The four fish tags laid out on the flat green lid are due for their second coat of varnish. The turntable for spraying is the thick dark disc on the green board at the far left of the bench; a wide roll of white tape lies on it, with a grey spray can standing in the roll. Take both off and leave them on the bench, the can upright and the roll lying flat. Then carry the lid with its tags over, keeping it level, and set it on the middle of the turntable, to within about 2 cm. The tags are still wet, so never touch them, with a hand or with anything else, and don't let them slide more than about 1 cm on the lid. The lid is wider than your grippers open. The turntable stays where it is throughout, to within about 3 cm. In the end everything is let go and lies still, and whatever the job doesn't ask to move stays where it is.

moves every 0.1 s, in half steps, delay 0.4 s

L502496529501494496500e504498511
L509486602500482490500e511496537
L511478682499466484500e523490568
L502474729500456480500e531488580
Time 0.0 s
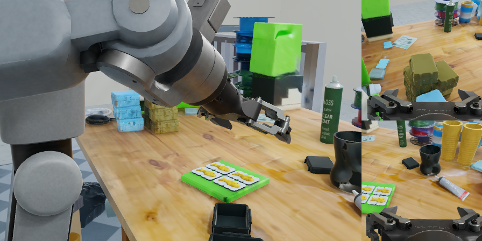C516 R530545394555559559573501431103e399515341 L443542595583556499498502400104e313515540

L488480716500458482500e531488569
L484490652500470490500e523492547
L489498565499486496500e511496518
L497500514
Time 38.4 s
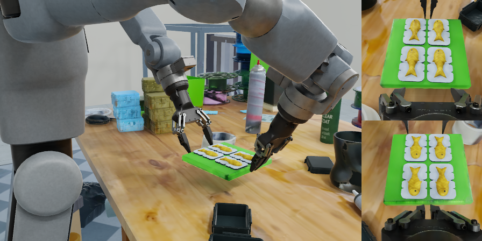C516 R540585455468586540578500562010e506485366 L513585488536584458424500435081e444472582

R488486542 L510484520
R491486545 L514484521
R493486546 L514484521
R491488545 L514484521e487482502
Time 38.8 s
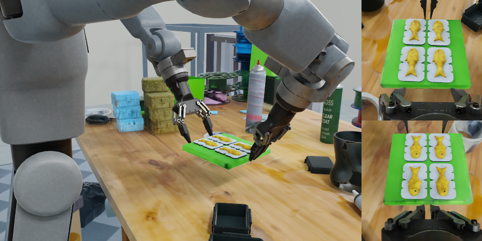C516 R540581461468586539578500563010e508484369 L513581494535584458424500435081e439467583

R491490545 L514484521e488480500
R492490543e515490529 L514484521
R490492543e515490529 L514484521
R490492531 L513486509
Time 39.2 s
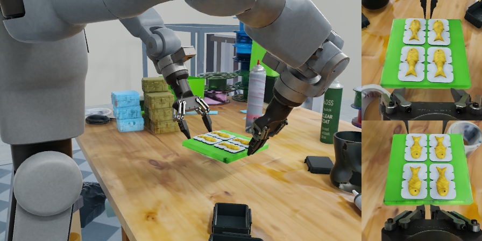C516 R540580467468586539578501563010e510483373 L514580500535584458424500435081e435465585

R492492531 L515486509
R491494537 L513486515
R490494543 L514488521
R490494543 L514488521
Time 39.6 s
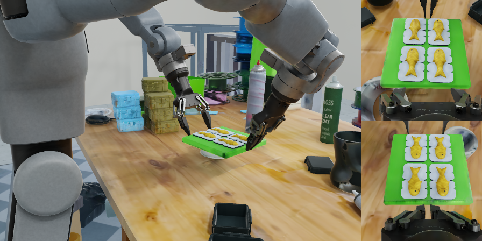C516 R541579473468586539578500563010e512482377 L514580506535584458424500435081e432463586

R492494543 L514488521
R490496543 L514488521
R490496543 L512488521
R490496543 L512488521
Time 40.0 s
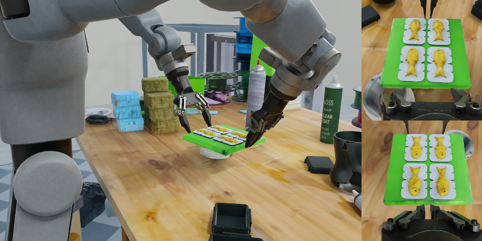C516 R541579478468586539578500563010e514482381 L514580511535584458424500435081e429463588

R489494545 L514488521
R490494543 L514488521
R490494543 L514488521
R489496545 L512488521
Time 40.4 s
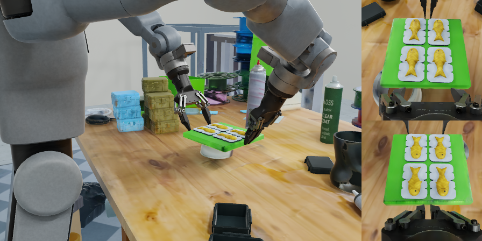C516 R541579484468586539578500563010e516482385 L514579516535584458424500435081e427463589

R488496532 L512488511
R488496532 L513488509
R489496537 L513488515
R489494545 L512488523
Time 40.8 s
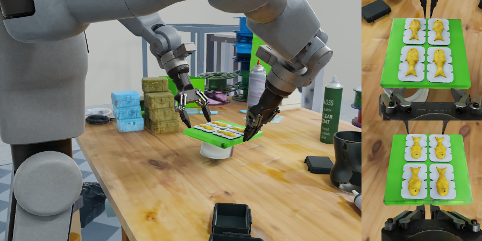C516 R542579490468586539578500563010e518483391 L515580523535584458424500435081e424463590

R490494543 L512488521
R488496540 L513490519
R488498538 L513492515
R488498530 L513492509
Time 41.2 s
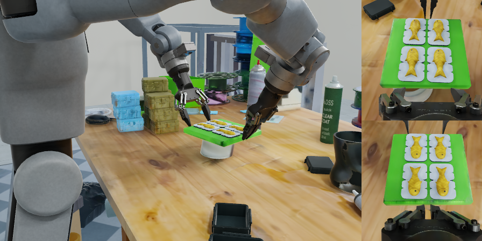C516 R542579494468586539578500563010e519483394 L515580527535584458424500435081e422463591

R486498528 L511492506
R486500530 L511494506
R486502530 L511496508
R487500524 L510494502
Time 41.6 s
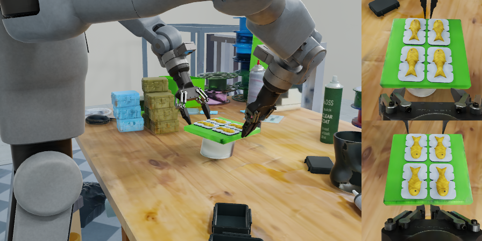C516 R542580499468586539578500563010e520484398 L515580532536584458424500435081e421463591

R485500524 L510496502
R485500526 L510498502
R485500526 L509500504
R485500524 L510498502
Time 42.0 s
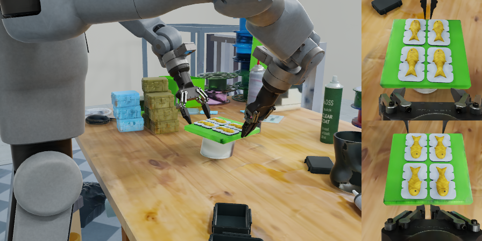C516 R543581502468586539578500563010e521484401 L516580535536583458424500435081e420464592

R485500524 L510496500
R486502522 L510498500
R486502522 L510498500
R485502524 L508498500
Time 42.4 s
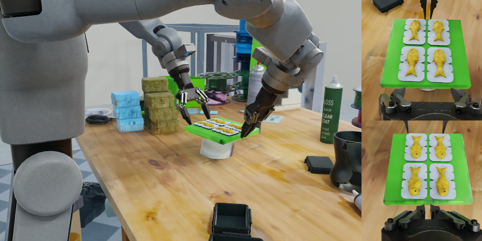C516 R543582504468586539578500563010e521485403 L516582537536583458424500435081e420464592

R485502524 L508498500
R484498519 L509496498
R484500517 L509498496
R484502517 L509500494
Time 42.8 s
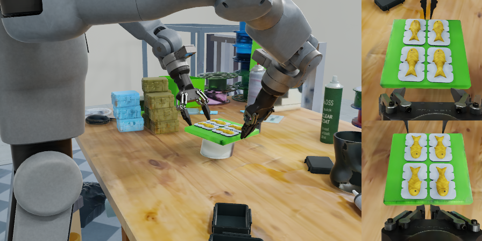C516 R543583505468586539578500563010e521486404 L516583538536583458424500435081e420465592

R485502515 L507500493
R485502515 L509500494
R485504515 L510500492
R485502513 L510498492
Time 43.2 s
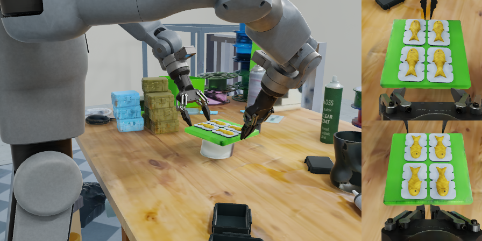C516 R543584506468586539578500563010e522486405 L516584539536583458424500435081e420466592

R485500513 L510494492
R485498513 L510494492
R485498513 L510494490
R486498511 L510492490
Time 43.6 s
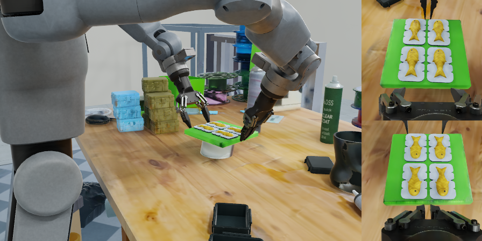C516 R543585507468586540578500563010e522487406 L516585539536583458424500435081e420466592

R486498511 L510492490
R483496513 L508492489
R484496511 L508492489
R486498511 L510492490
R484498511 L510494490
R484500511 L508494489
R484500511 L508494489
R484500511 L508494489
R484502511 L508496489
R484502511 L510496490
R486502511 L510496490
R500500500500500500500 L500500500500500500500
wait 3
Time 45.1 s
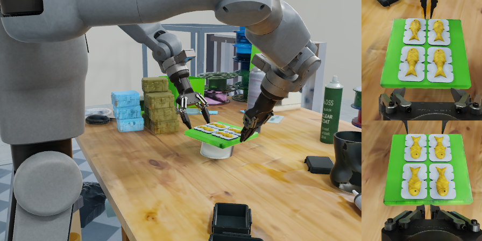C516 R543586507468586540578500563010e522487406 L516586539536583458424500435081e421467592

hold
R503496494 L493496507
R509492487 L483490513501500496500
R516490483 L480488519
R515494485 L482492511502502498500
R515488485 L484492501505504493491
R512482480 L481490492506504489491
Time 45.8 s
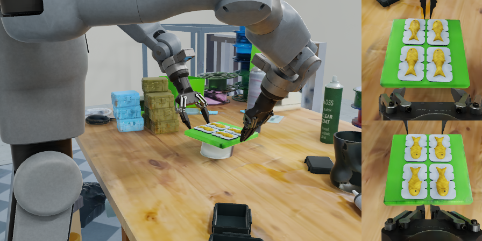C516 R543585506468586540578500563010e522487406 L515585540536583458424501435081e419466593

R514476478 L476490487507504487494
R512478480 L476488485507504487500
R507486487 L482494488504504493500
R507484487 L486494489504504493493
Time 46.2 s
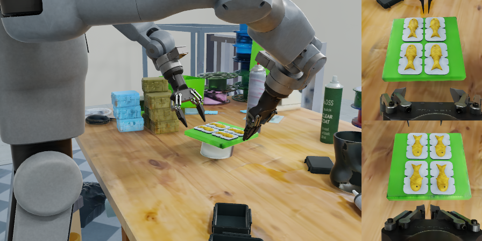C516 R545582503468586540578500563010e521486404 L511583542540582460423507436074e412465594

R505480483 L485492495506502489493
R510476482 L480492490504504489495
R507476483 L480492488504504491500
R507474483 L482492490506504489500
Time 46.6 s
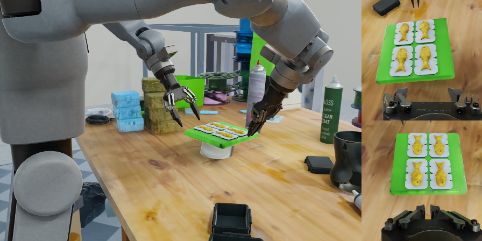C516 R547579500468586540578500563010e521484401 L508581540546581463422516439071e406465596

R507480487 L483494491506502491500
R507480487 L484494489504502493492
R505478485 L483492491506504491492
R509474483 L482492490506504489494
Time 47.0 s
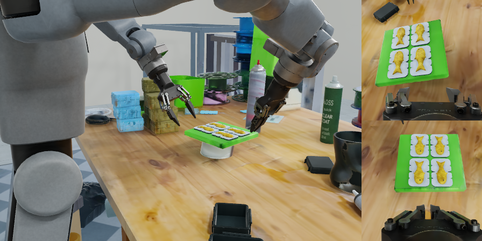C516 R548574496468586539578500563010e520482399 L504579539552578465422525442066e399466596

R509474483 L480492490504504489500
R509474483 L480492490504504489500
R507480487 L485492491504502493500
R507480487e495478495 L485492491504502493493
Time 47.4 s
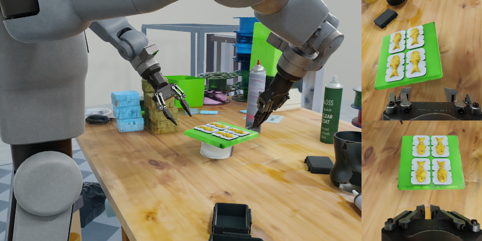C516 R549570494468586539578500563010e519480396 L501577537556576467423533445058e394467597

R505480485e495476495 L487492493506502489493
R509480483 L483494491506502491495
R507482485 L483494491504502493500
R507484485 L487494493504502493500
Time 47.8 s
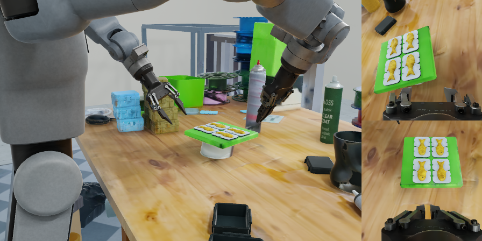C516 R550566491468586540578500563010e519478395 L498576535560573468424539448057e388469597

R507484485 L489496496504502493500
R509486487 L491494496503502494500
R506488491e496482501 L491496496503502496500
R506490491e496480501 L493496496503502496495
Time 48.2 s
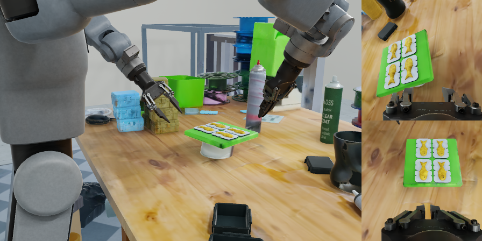C516 R551562489468586540578500563010e518475393 L495574534565570469426547451051e381472597

R508490491 L493498496503500496495
R507492493 L494498499503500496500
R506492491 L494498497501500496500
R506490491 L496498499501500496500
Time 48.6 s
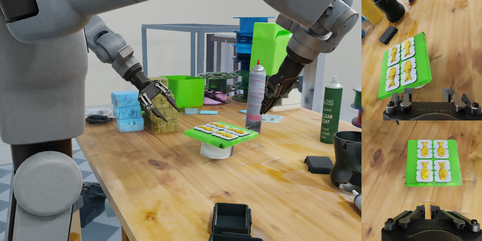C516 R552560487468586540578500563010e517473393 L493573533567568470427551454050e378474597

R506490491 L494498499503502496500
R506492491e495482503 L494498499
R506492491e495480503 L494498497503500496500
R510492492 L494498499
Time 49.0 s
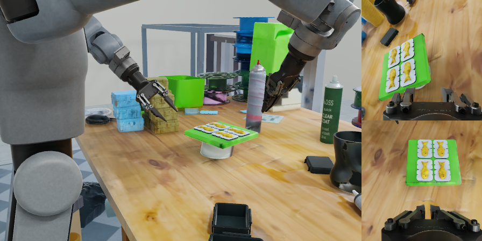C516 R553558486468586540578500563010e516471393 L492573532569566470429554455046e375476597

R507492493 L494498497501500496500
R505492493 L496498499
R505490493 L494498499500502498500
R505492493 L496498499503502496500
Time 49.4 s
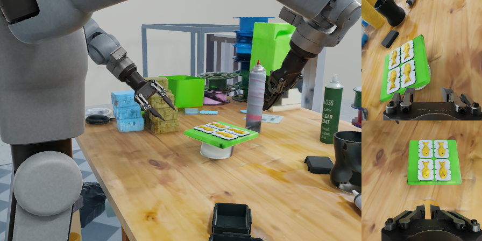C516 R553556484468586540578500563010e516469393 L491572532570565471430556456046e372477597

R505496493e497486504
R505498495e497488504
R507500497
R504500499
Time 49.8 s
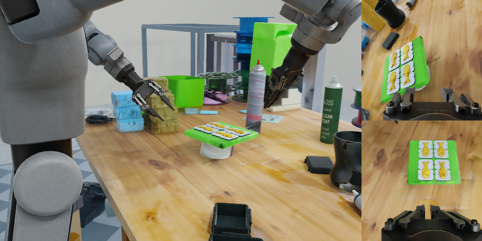C516 R553555484468586540578500563010e516468392 L490572531571564471431558458046e369479596

hold
hold
hold
hold
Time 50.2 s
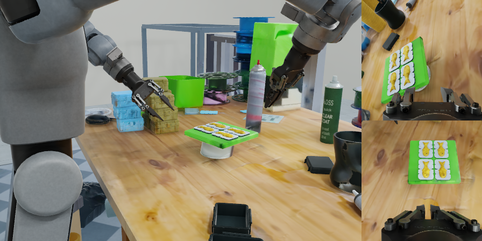C516 R554554483468586540578500563010e515466393 L490572531572564471431559458046e368480596

hold
L502500502e498502500
L509496508501500494500e492510498
L517492518504500489500e484520497
L523490529505498485500e476530495
L528486536506498479500e469538494
L529486540507498475500e463546491
L528486542509500473500e462554486
L522490543511500474500e459560482
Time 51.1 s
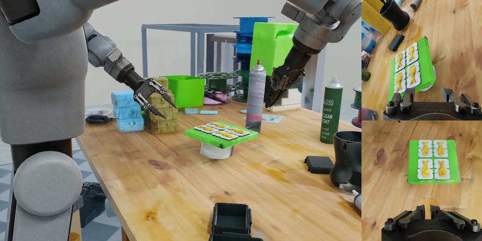C516 R554554483468586540578500563010e515466393 L492570533575560472435564459046e366483596

L516496544513498474500e456566477
L510500534516500472500e445588467
L505504527518504469500e428620451
L498516520521506467500e411652434
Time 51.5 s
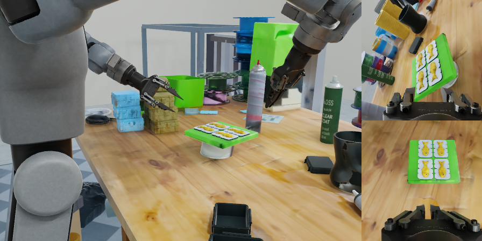C516 R554554483468586540578500563010e515466393 L498566541586545475449578465046e360492594

L494526511521508467500e395684414
L486538497520510473500e375714392
L482550486515508485500e349736364
L486542477515508485500e328756338
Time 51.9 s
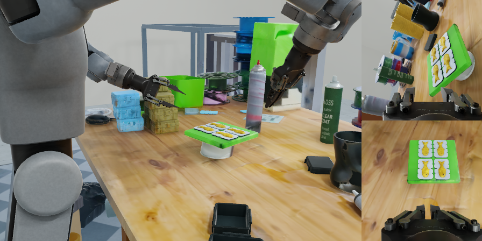C516 R554554483468586540578500563010e515466393 L501563547592532479463589473046e360493594

L484548466514510489500e305774311
L485550460514510491500e277788285
L486546458512510492500e254800260
L488544457509510496500e225806238
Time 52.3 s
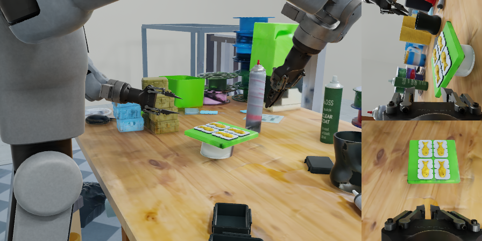C516 R554554483468586540578500563010e515466393 L499569545596516476481597488046e368497597

L489540461509508498500e200810221
L491532464507508497500e178812208
L493526472505506497500e158810198
L495518485e142806195
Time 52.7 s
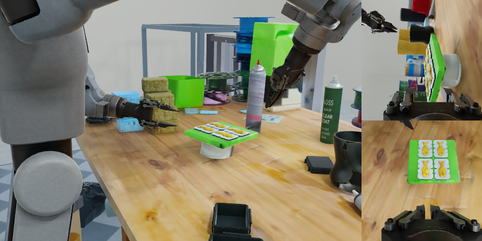C516 R554554483468586540578500563010e515466393 L496578536595511470488599499046e380502599

L497510493e126800194
L498506500e120798195
L500504500e118798195
L500504500e118798195
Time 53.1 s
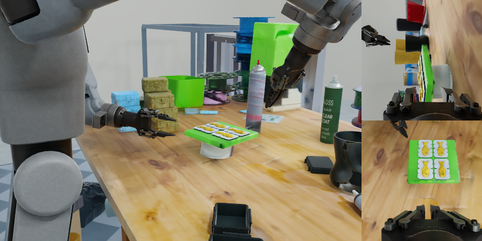C516 R554554483468586540578500563010e515466393 L495582530594509466491600503046e387505600

L500504500e118798195
L500504500e118798195
Le118796195
Le118796195
Le118796195
Le118796195
L524502491
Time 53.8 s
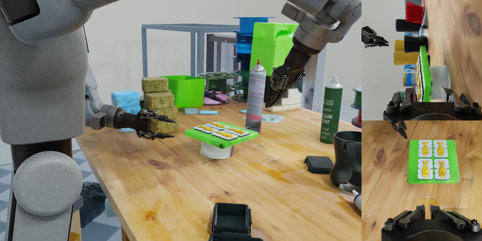C516 R554554483468586540578500563010e515466393 L495583530594510466491600503046e389505600

L548506483498500498500
L551500481e574510498
L539502489e568500497
L535500489502502498494
L537502489502500498494
L523500496500500498460e538498495
L506498499500500498460e523494498
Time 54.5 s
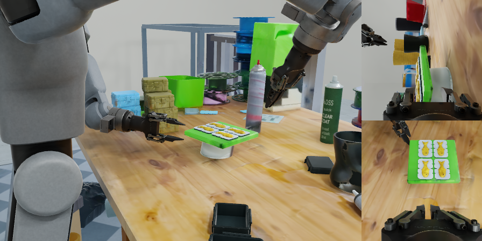C516 R554554483468586540578500563010e515466393 L503584527594509466491600502046e399507599

L500500502502500500472
L500502502502500500485
L498504502500500500485
L498504502500500500485
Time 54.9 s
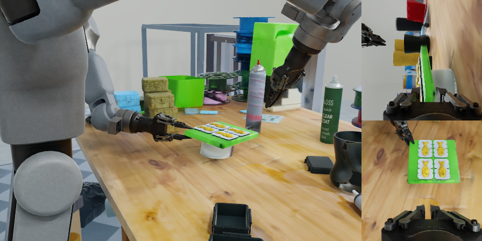C516 R554554483468586540578500563010e515466393 L508584525594508466493600502017e407507598

L498490502500500498490
L498474502499500496490
L497458504497498493490e512472502
L498448502496498491490e516466501
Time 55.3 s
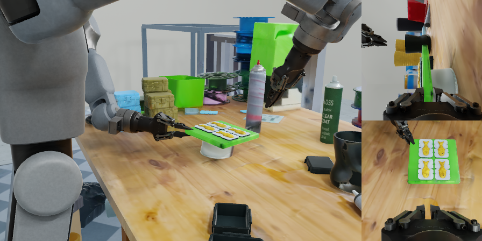C516 R554554483468586540578500563010e515466393 L509584525594507466493600502017e407506598

L501434496498500491490
L500434502497498493490
L499432506497498493490
L497434506499498494490e476462506
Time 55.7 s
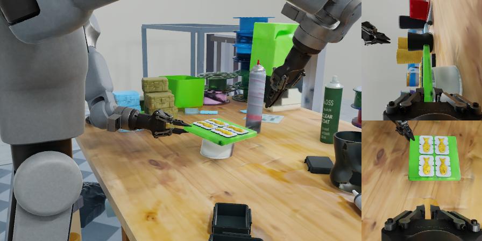C516 R554554483468586540578500563010e515466393 L508580526594506467494600502016e407504599

L495434507499498496490e473462505
L494434509497496495490
L491436513497496493490
L489438514499496496490
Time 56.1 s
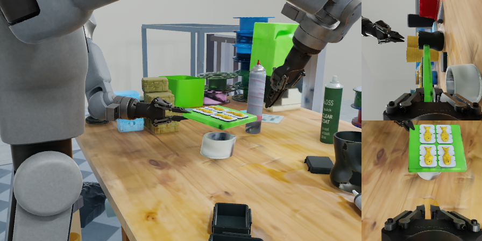C516 R554554483468586540578500563010e515466393 L507569528595503469497600501016e403498600

L488442522499494496490
L488440522499494494490
L485448526499494496490
L484446528499494496490
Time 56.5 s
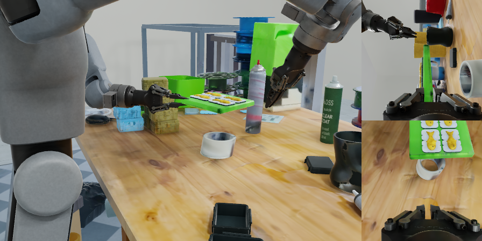C516 R554554483468586540578500563010e515466393 L505560531596503472497600501016e394491601

L484448529499492496490
L486446530499492496490
L487450526499494496490
L489450524499494494490
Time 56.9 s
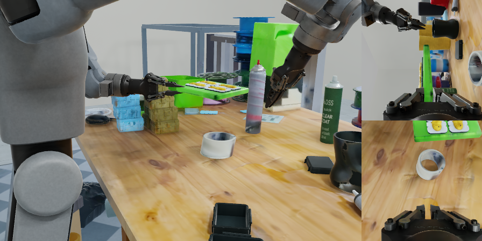C516 R554554483468586540578500563010e515466393 L501551538597503478497600501016e375490598

L495464513499498494490
L502474502499500494490
L503484496
L502486498
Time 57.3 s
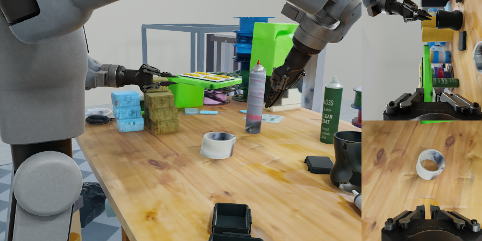C516 R554554483468586540578500563010e515466393 L498544545598503483497600500016e356494592

L503486496
L503486496
L500490498
L500492498
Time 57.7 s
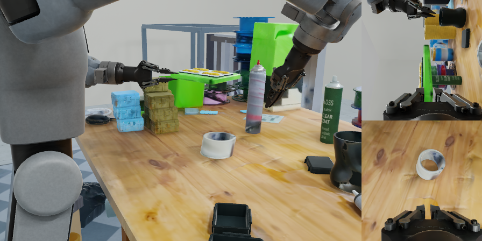C516 R554554483468586540578500563010e515466393 L498543545599502483498600500016e351497589

L500496500
hold
hold
hold
